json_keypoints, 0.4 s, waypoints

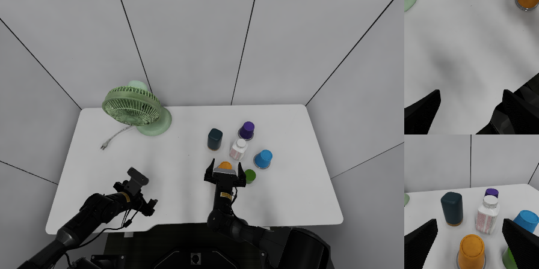R 340 -123 166, 94 -17 -30, -17 -98 2, 89. L 235 174 136, 33 -25 -91, -58 -81 1, 87. Camera 79 -19 885, 47 -2 -88, -1 -100 2
{"right": {"points": [227.3, -102.0, 202.4, 349.2, -68.9, 164.9, 330.3, -176.2, 167.1]}, "left": {"points": [195.0, 203.9, 245.1, 204.1, 130.8, 136.3, 266.2, 218.0, 135.5]}}

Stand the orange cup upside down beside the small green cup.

{"right": {"points": [229.3, -104.0, 205.4, 351.8, -70.9, 169.4, 332.6, -178.7, 171.4]}, "left": {"points": [195.1, 203.7, 245.3, 203.9, 130.2, 136.4, 266.6, 218.3, 135.7]}}
